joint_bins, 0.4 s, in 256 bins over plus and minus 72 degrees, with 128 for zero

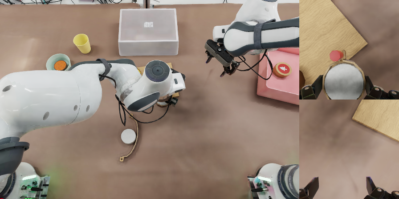R joints 3 12 18 -130 9 138 -113, 472 -304 120, -12 14 -98, 78 63 -1, 84. L joints -73 37 12 -104 -6 151 -29, 345 -71 58, 17 -10 -98, -51 -86 0, 73. Camera 19 -15 867, 37 1 -93, 0 -100 0

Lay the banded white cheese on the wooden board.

128 128 128 128 128 128 128 255 150 140 119 153 128 117 160 220
